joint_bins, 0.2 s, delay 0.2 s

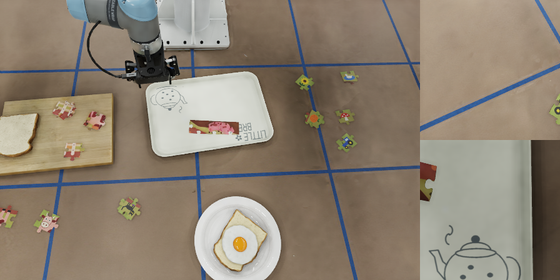R joints 22 -60 109 -96 105 69, 323 -126 82, 0 -1 -100, 10 -99 1, 88. L joints -78 -89 -102 -112 -136 -9, 536 638 233, 21 -13 -97, -42 -91 3, 88. Camera 852 -40 828, -41 8 -91, 8 100 5

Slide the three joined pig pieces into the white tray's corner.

127 127 125 132 127 129 86 128 128 128 128 128 128 159
